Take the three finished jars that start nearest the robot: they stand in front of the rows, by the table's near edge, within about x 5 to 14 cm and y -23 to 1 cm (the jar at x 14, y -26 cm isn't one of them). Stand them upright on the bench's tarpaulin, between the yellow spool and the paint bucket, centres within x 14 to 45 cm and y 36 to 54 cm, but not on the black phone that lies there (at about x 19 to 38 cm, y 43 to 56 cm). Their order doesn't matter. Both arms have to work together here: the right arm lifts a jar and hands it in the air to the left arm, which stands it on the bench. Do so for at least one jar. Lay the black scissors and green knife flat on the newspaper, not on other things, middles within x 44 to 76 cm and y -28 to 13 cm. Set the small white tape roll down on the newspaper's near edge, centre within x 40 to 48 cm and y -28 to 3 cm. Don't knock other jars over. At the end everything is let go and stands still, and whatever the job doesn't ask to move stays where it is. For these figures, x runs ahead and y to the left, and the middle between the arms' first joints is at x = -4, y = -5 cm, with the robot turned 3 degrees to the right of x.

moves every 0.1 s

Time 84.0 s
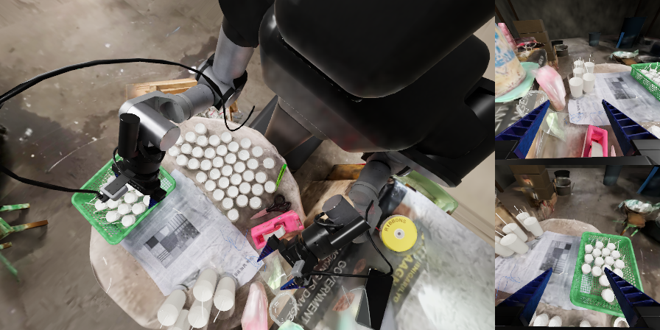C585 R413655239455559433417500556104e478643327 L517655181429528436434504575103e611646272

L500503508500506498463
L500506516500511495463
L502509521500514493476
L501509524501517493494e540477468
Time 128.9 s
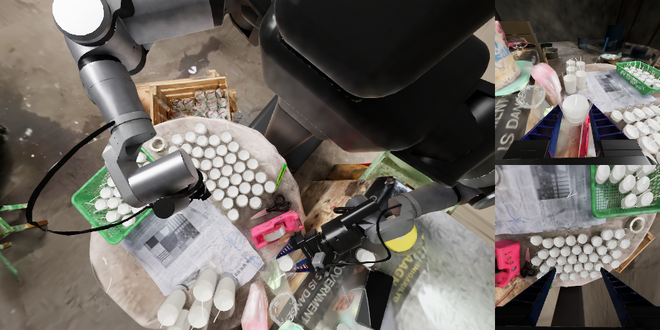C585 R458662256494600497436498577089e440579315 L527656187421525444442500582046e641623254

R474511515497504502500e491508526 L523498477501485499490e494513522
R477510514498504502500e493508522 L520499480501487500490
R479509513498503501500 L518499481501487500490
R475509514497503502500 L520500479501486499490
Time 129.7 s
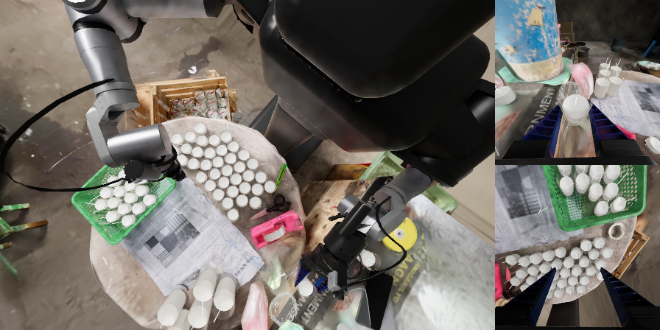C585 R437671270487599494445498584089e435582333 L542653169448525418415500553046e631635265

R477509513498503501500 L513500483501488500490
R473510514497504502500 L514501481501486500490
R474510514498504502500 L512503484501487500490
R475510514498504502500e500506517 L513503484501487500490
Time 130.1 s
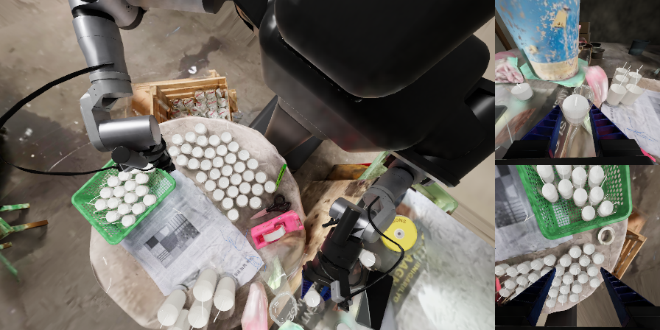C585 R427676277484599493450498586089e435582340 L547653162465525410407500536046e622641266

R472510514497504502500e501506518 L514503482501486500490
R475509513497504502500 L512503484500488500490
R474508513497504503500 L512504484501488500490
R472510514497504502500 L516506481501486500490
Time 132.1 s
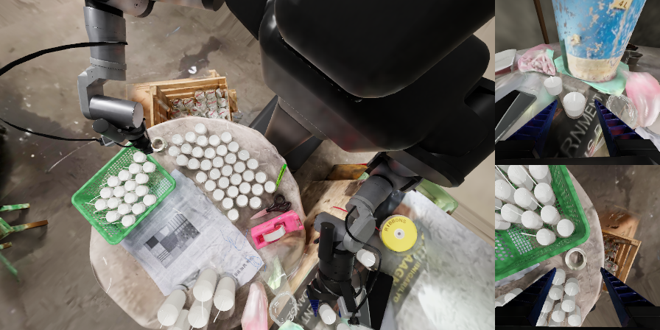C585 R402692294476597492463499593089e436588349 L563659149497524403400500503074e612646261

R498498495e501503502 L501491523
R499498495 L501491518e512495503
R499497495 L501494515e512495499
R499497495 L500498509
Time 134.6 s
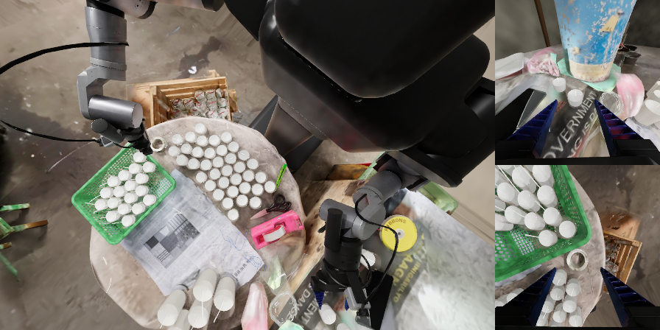C585 R402692293476597491462500593089e436590349 L563650159497525403400500503074e618644263

hold
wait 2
R500513500
R501526499
R504536503
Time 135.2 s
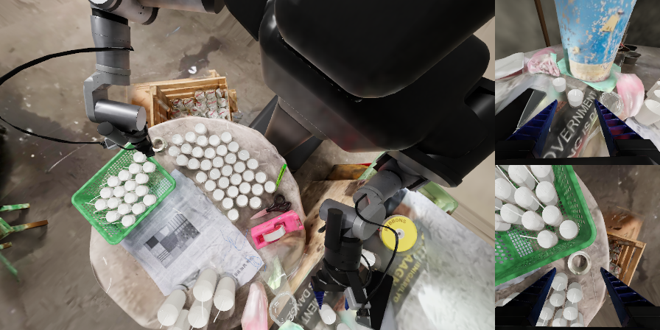C585 R402698292476597490462501593089e437593347 L563650159497525403400500503074e618644263

R502537504
R501534504
R500530504
R500522504
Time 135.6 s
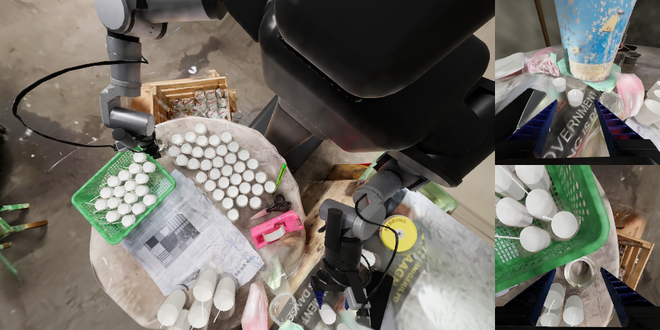C585 R402710292476597490462501593089e438601344 L563650159497525403400500503074e618644263

R500515504
R500510503
R501507503
R502505503500500500460
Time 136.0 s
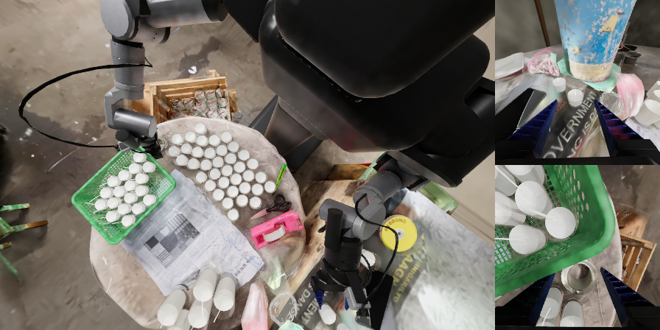C585 R401714292476597490463500593083e439603342 L563650159497525403400500503074e618644263

R502503502500499500460
R502502503501499499460
R501502503501500499460
R501502503501501500460
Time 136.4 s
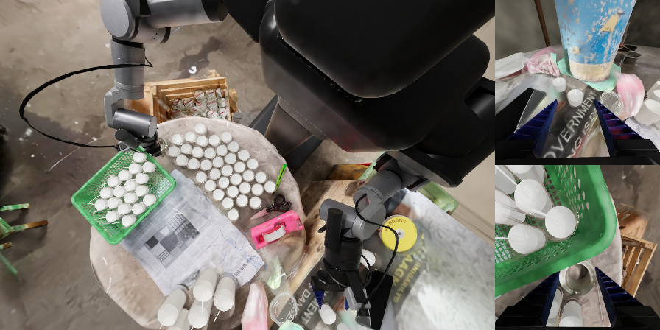C585 R401714292476597490462501593069e439603343 L563650159497525403400500503074e618644263

R501502502500500500460
R502489502
R502475502
R500459499
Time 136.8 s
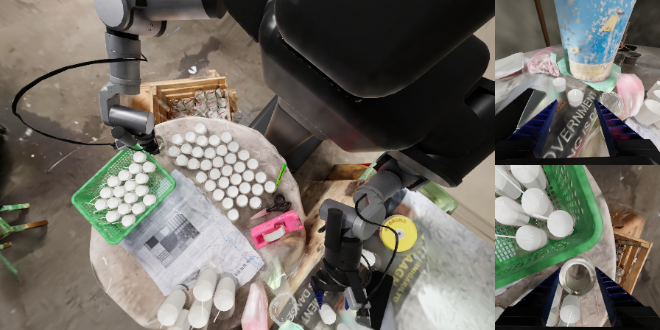C585 R402707293476597490462500593069e438598346 L563650159497525403400500503074e618644263

R501450497e496475518
R501451498e498477517
R502458499
R502478500
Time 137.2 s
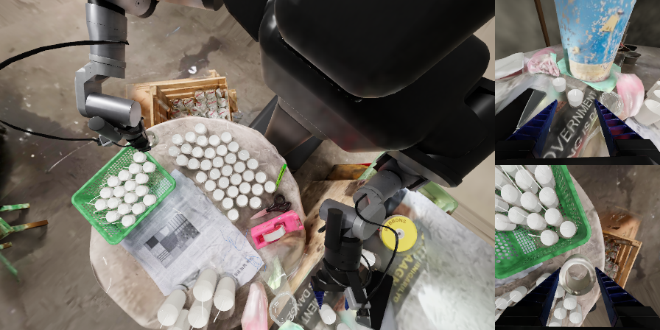C585 R402689293476597490462501593069e437590351 L563650159497525403400500503074e618644263

R500493498
R502501501
R502501501
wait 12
R508500491 L485505503503505500500
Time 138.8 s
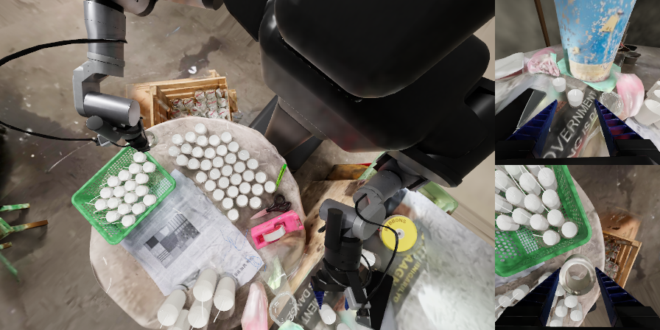C585 R402688292476597490462500593069e437589351 L562651159496526404400500504074e618644262

R516500481500501500490 L470509506506510499500
R514499481 L477504504504508499500
R513499483500500500490 L478504504503507499500
R515500481 L470508507505510499500
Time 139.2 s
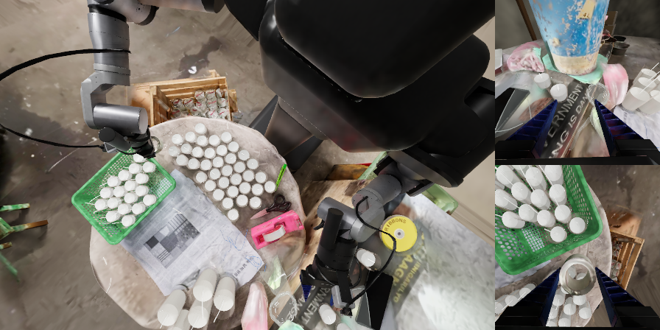C585 R408689286476597491464500593069e436591347 L552654162484534407402501517074e617643258

R519499476499500500490 L468509507506511499500
R518498477499501500490 L471509509507510498500
R521499474500501500490 L470511513507511497500
R519499476 L474508512506510498500
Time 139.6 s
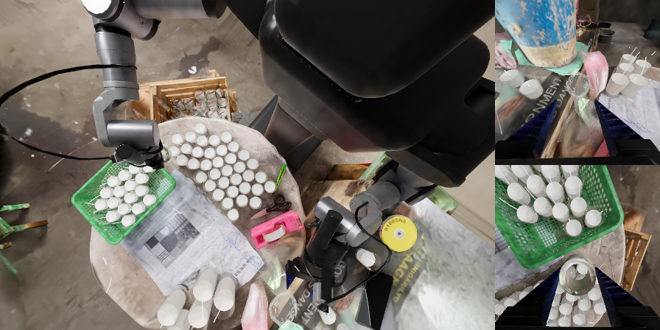C585 R416689277476597492466500594069e436594340 L539659167471544415406502533074e616643252

R519499476499500500490 L478509516507509498500
R520499475499501500490 L477511521508510497500
R519499477e504512483 L480509519507509497500
R517499478500501500490e505513482 L484508521506509496500
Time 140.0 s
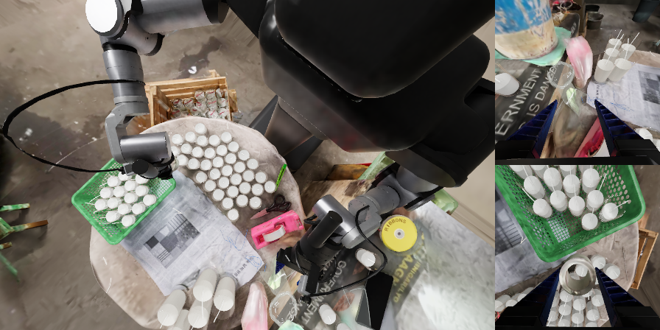C585 R424689268476597492467500594069e438597333 L531664175463555425411502546074e614642249

R519500476 L485510527508509495500e493502498
R518499476499501500490 L486510526508508496500e491504500
R515499477 L487509527507507497500
R515501477500501500490 L491511530508507495500
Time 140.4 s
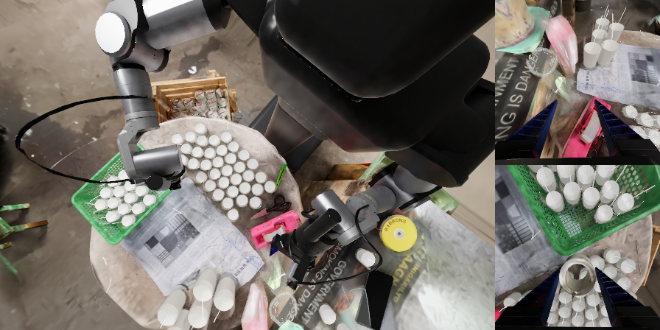C585 R432690259476597492469500595069e440601325 L527669187459566437417503556074e612643248

R515501475 L491511533508508495500
R513502474 L492510532508507495500
R512504475500501501490 L493512534509506495500
R511504475 L493511533509505495500
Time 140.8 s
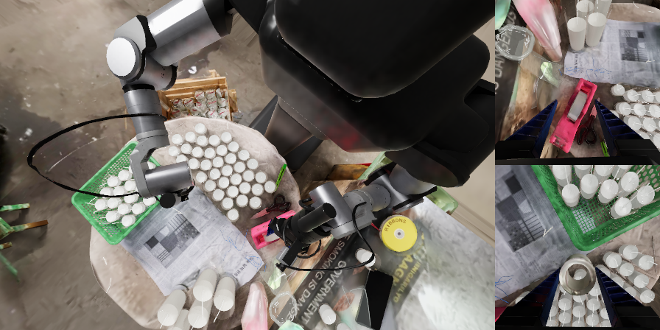C585 R438691249476597492470500595069e444604315 L525675201460577450423502564074e609644247

R506502484 L495506521506503497500
R504504481 L500506520506499497500
R505508474 L506511527509496495500
R507507473 L504510527509496496500
